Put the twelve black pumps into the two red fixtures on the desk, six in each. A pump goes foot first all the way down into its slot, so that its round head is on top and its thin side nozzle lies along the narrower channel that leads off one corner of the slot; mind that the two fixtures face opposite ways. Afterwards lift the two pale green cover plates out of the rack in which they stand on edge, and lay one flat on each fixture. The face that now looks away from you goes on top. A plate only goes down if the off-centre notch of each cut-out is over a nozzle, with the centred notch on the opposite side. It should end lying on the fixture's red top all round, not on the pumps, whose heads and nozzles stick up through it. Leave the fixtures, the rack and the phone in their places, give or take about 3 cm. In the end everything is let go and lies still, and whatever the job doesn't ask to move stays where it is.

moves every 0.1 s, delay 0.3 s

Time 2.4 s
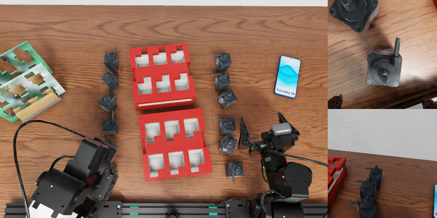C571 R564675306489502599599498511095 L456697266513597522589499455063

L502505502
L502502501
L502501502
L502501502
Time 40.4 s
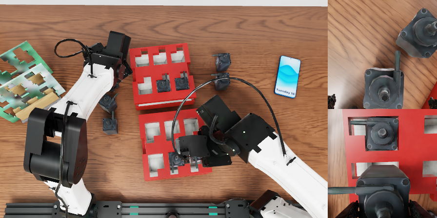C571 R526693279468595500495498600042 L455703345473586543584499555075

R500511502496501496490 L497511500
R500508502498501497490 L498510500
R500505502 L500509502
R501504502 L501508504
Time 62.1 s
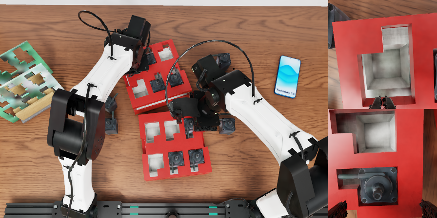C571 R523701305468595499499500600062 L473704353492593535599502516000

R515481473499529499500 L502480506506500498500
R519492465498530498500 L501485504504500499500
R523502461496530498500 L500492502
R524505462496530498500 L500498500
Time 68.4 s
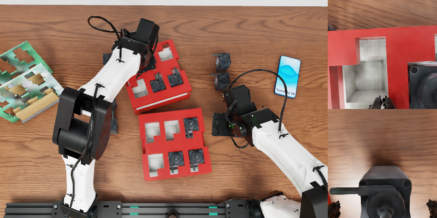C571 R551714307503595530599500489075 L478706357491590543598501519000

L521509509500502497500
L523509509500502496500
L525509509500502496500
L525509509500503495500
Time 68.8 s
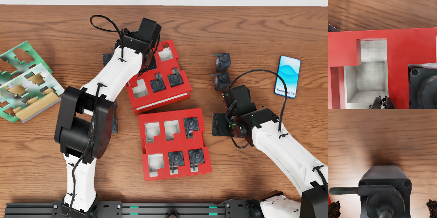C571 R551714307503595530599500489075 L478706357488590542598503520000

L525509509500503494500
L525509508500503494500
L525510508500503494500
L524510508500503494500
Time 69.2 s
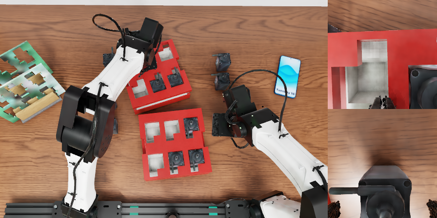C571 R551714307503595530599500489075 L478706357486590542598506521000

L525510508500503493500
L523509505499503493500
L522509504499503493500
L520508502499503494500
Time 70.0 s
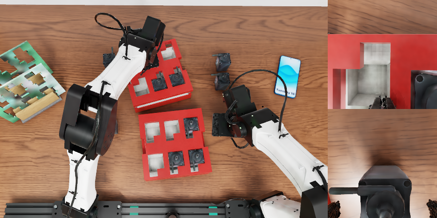C571 R551714307503595530599500489075 L479706360486589543598505521000

L517508499498503494500
L517508499498503494500
L517508499498503494500
L517509499498503495500
L517508499498503495500
L517508499498503494500
L519508499498503494500
L520507499498503495500
L522507499498503494500
L523506499498503495500
L522506498498503495500
L522506498498503495500
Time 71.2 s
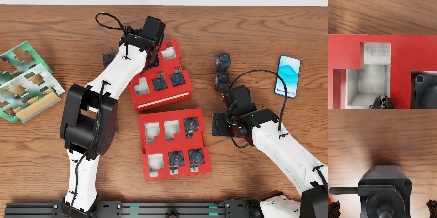C571 R551714307503595530599500489075 L480706360487589544598505521000

L522507497497503495500
L522507497497503495500
L523507497497503495500
L523508496497503495500
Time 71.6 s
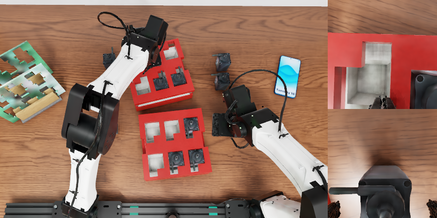C571 R551714307503595530599500489075 L481706361487589544598504521000

L523508496497503495500
L523508495497503495500
L523509495497503495500
L523509495497503495500
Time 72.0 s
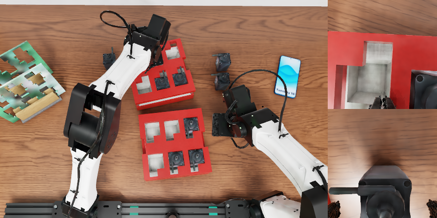C571 R551714307503595530599500489075 L483706361487588545598504521000

L523509495496503495500
L523510495496504495500
L524510494496504495500
L524510494496504495500
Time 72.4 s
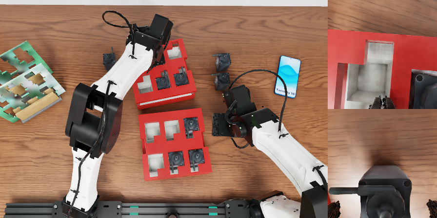C571 R551714307503595530599500489075 L484705362486588545598504522000

L523511494496504495500
L521511493496504495500
L520511493496504495500
L519512493496504495500
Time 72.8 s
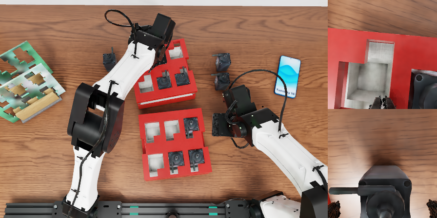C571 R551714307503595530599500489075 L485705362486588545598504522000

L519512493496504495500
L519512493496504495500
L519512493496504495500
L519512493496504495500
L519511493496504495500
L519512493496504495500
L519512493496504495500
L519512493496504495500
L519512493496504495500
L500500500500500500500
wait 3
R500500500500500500460 L499499499
R500500500500500500460 L496498499
R500499500500500500460 L495492498
R500498500500500500460 L494486498
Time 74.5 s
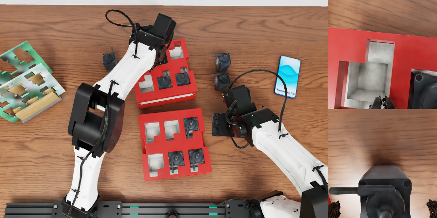C571 R551714307503595530599500489064 L486705362486588546598504522000

R498486505501500500460 L495470501501500499500
R497473509503500501460 L496454505503500498500
R496461511504497501490 L480456506503502499540
R495452515507494502490 L460467503501503501540
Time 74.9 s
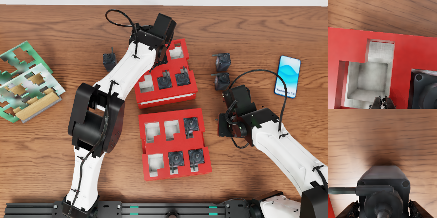C571 R551714307503595530599500489042 L486705362487589545598504521000

R495453516509494503490 L453479499498503503540
R495455514509490503490 L442485498497503503524
R497458511507487502490 L440491496496505503513
R496456510507484502490 L439492496496506503500
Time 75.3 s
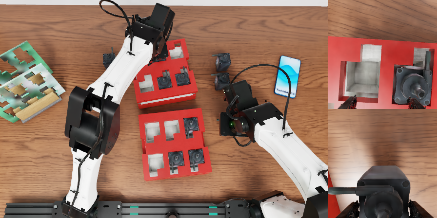C571 R551708306504596526600498492042 L486695363493588546598498518044

R496462511507487502490 L451490498498505503500
R494461509507485503490 L452490498499506503500
R493459506507484502490 L450492497498507502500
R491455506507482502490 L443493497498507502500
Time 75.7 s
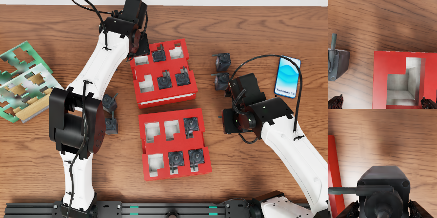C571 R551699306500596527600499504042 L472694364496590543599497515062

R483451503508478503490 L452508496498506502500
R477451499508475503490 L467522494498506503500
R480460499508481503490 L481521491498505503500
R473466496508479504490 L485512490497503503500
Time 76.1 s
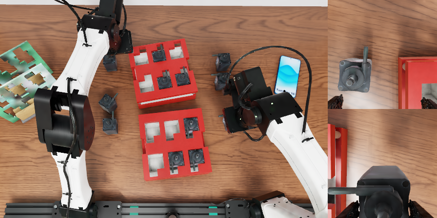C571 R550691305496596526598499519042 L460694366500591542599496509062

R467469490506477503490 L485503492498501503500
R459472485506473504490 L484500493499500504500
R456475485507473504490 L483500493499499504500
R470480490506482504490 L483500493498499504500
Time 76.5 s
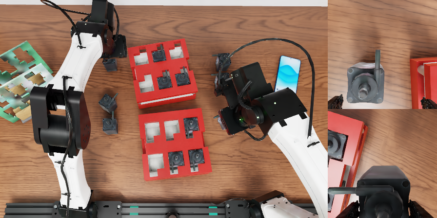C571 R542683302489596526591499542042 L457700365503591541600495504062

R470480489505482504490 L484497495499498503500
R466481488505480504490 L487495497500498503500
R471481491505483504490 L491495497
R470484489504482504490 L496496498
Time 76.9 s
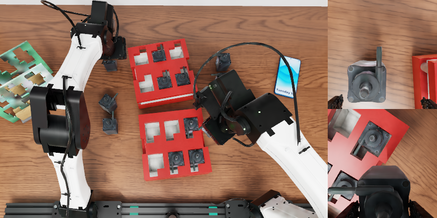C571 R532682297483596523579499561042 L456701365503592540600495503062

R465486488504480504490 L498499498
R470486491503483504490
R468486491503482504490
R463485489504480504490
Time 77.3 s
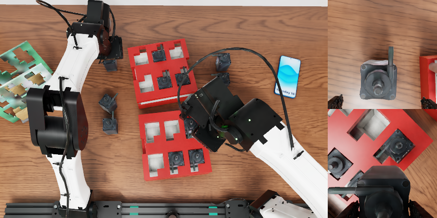C571 R524680291477595521566499575042 L454700364500591541600498504062

R468485491503483504490
R466486490503482505490
R462485489503479505490
R468486490503483505490
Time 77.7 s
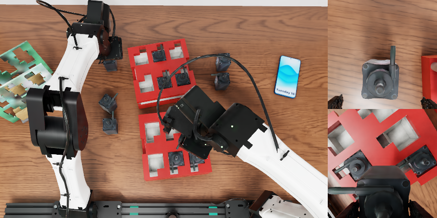C571 R515680286474595516549499587042 L453700364500592540600498505062

R466486489503482505490
R462485487503479505490
R463496485502476505490
R471505487501478504490
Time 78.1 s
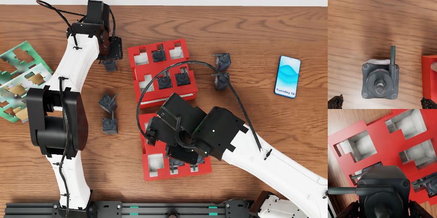C571 R507681281472595511532499595042 L453700364500592540600498505062

R480510489500481502490
R487508490499486501490
R492510492499490501490
R495510495499493502490
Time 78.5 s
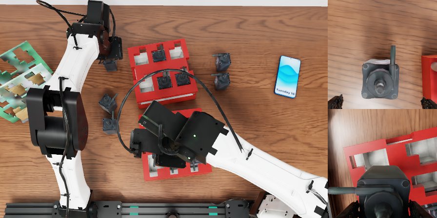C571 R499682277469595505512498599042 L453700364500592540600498505062

R497511495499494502490
R497509495499495502490
R497507496499496501490
R497506497499496502490
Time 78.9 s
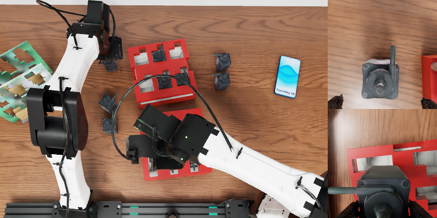C571 R497687276469595502502498600041 L453700364500592540600498505062

R496507497499497502490
R497507497499497501490
R497504497499498501490
R497501497499498502490
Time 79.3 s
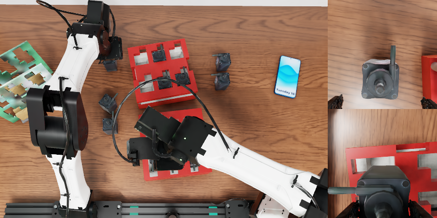C571 R497690276468595502499498600041 L453700364500592540600498505062

R497499497
R497498498
R496497498
R496497498
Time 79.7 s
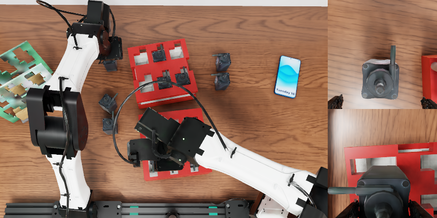C571 R497692276469595501498498600041 L453700364500592540600498505062

R497497498
R498497499
R498498499
R499498500
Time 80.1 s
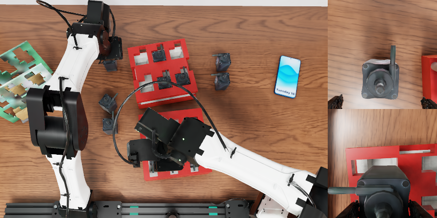C571 R497692275468595500497499600041 L453700364500592540600498505062

R499498500
hold
R499498500
R499498500
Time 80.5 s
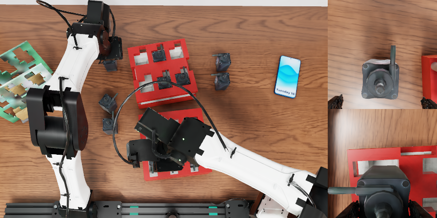C571 R497691275467595500497499600041 L453700364500592540600498505062

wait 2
R499498500
hold
R499502500499499500490 L498509499500499500513
R499505501498498499490 L496516498500499499513
R499506501 L496515499500499499506
R499509502498499498490 L497513501
R499511502498499497490 L497512504
R498512503498500497490 L497514504
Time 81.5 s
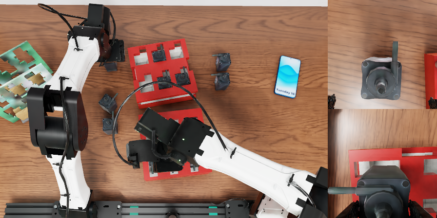C571 R496692275467594499496500600041 L453703362500592539600498505075

R499510503498500498490 L497513503
R499509503 L498513504
R499509502498500498490 L498514506
R500510502498500497490 L499516507
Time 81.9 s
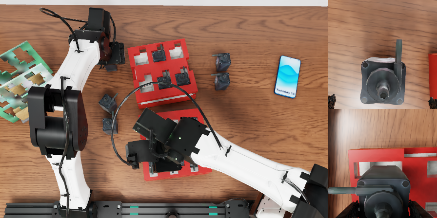C571 R496694275469595497495501600041 L453705362500592540600498505075

R501511502498501496490 L500519507
R501509502498501497490 L499520507
R501507502 L499520506
R500505502 L500519505
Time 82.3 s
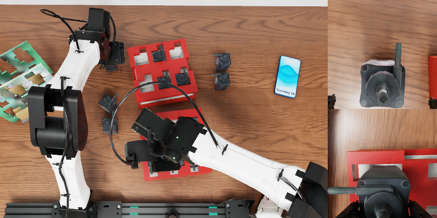C571 R496695275469595497494502600041 L453705363500591541600498505075

R500505502 L500517506
R501505502 L499516506
R500503502 L499513504
L500504505
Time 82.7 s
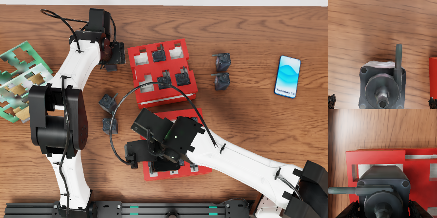C571 R496696275471596496494503600041 L453707364500591541600498505075

L500496506
L500496505
R499498501 L499498502
hold
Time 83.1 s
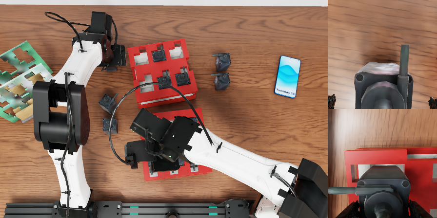C571 R496697275472596495494504600041 L453711364500592539600498506075

hold
hold
hold
hold
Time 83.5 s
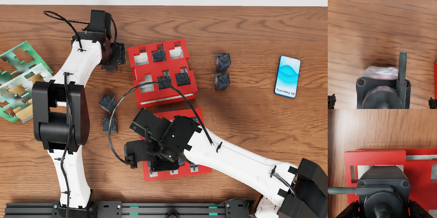C571 R495697275471596495494503600041 L453710365500592540600498506075

R503507500501500501490 L500501500500500500460
R504515500502501502490 L500501500500500501460
R505523499 L500500499500500501460
R507527497 L500500499500500501460
R506526496 L501487503502500500460
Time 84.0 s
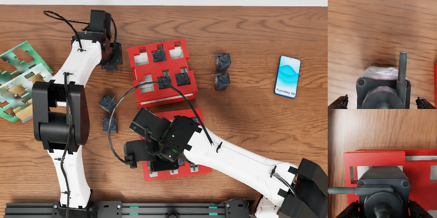C571 R495697275471596496494503600041 L453710365500592540600498506048

R506526496 L501474507503500500460
R506523497 L501460507503500500490
R506521497 L501448507504499500490
R506517497499500498522 L506445504505498500490
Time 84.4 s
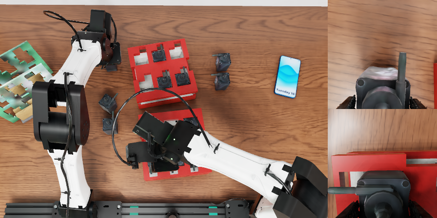C571 R495704275469595497495501600041 L453710365500592540600498506041

R506515498499501498522 L510442502506497499490
R506514498499501498519 L513442501506497499490
R508511496498500497500 L524445501507497500490
R508509495498500497500 L536450500508497500490
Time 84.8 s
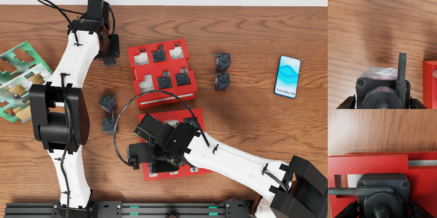C571 R494706276467594498495500600062 L453699366500593538600497508041

R508507495498500497500 L543456497508496500490
R508506496499500497500 L531464496506496500490
R505496498499500498500 L529472494505495500490
R502485500500500500500 L530478493504494501490
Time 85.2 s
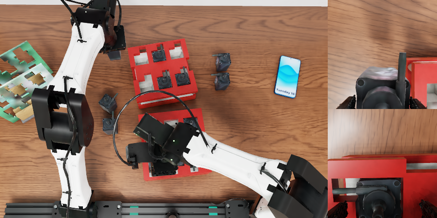C571 R494706276467594498495500600062 L461690366500592540600496509041

R496475503 L535484490502494502490
R496464504502506503500 L533494493503495501490
R499457504502511503500 L524509497503495501490
R501459503502513503500 L512516498501495502490
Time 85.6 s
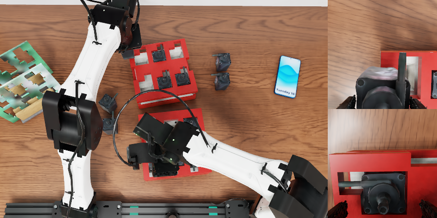C571 R495704275470595496495502600062 L472685364499591541599496512041

R509467517503516503500 L500516495499495503490
R518478529504519501500 L498511495499497503490
R525485535503520500500 L498505496499498503490
R526488537503520500500 L498502496500499503490
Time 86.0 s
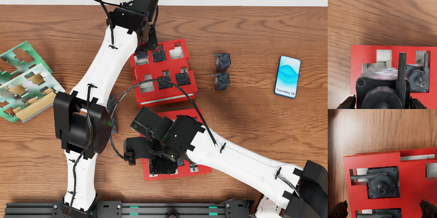C571 R494692276467595498504503600062 L481687363499590543599494515041

R526489538504519500500 L498502497500500503490
R527490538504519500500 L498502496500500503490
R528491538504518500500 L499500497
R529493538503518499500 L500498498
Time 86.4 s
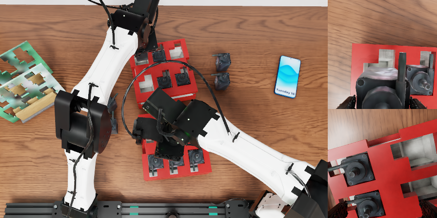C571 R501690288468595505524503597062 L481688363498590543599494516041

R529494537503518499500 L501497499
R528497537502518498500 L500497499
R528500537501519498500 L500497500
R528502537500519497500 L500495500
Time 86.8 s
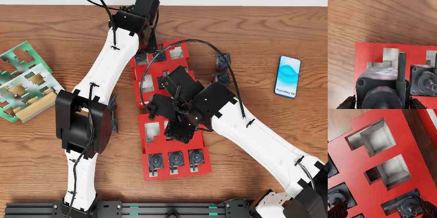C571 R508688300469594512540502592062 L481689362496590543599497516041

R529503537500519497500 L500495500
R529502537500519497500 L500495500
R529502536500519497500 L500495500
R530502536500519497500 L500496500
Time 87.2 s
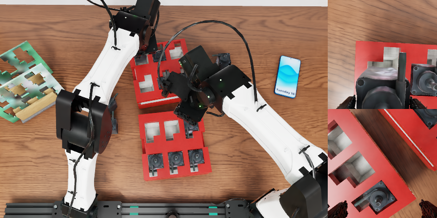C571 R515686313471594519557501582062 L480689362496591542599497516041

R530502536499519497500 L500495500
R530502536499519497500 L500496500
R529502536500520498500 L500496500
R530502536500520498500 L500496500
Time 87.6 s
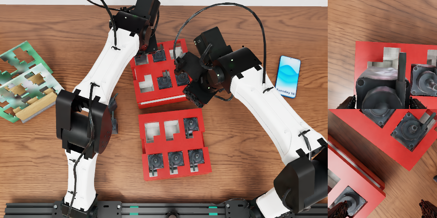C571 R523686326475594523571501570062 L481689362496591542599497516041

R530502534499520497500 L500497500
R530503535499520497500
R530504536499520497500
R530503535499520498500
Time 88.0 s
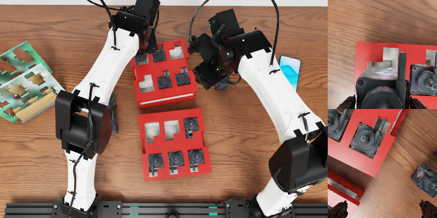C571 R531685339480594527583501556062 L481688362496590543599497516041

R531503535499520498500
R531503535499521498500
R531504535499520497500
R528518528498521497500
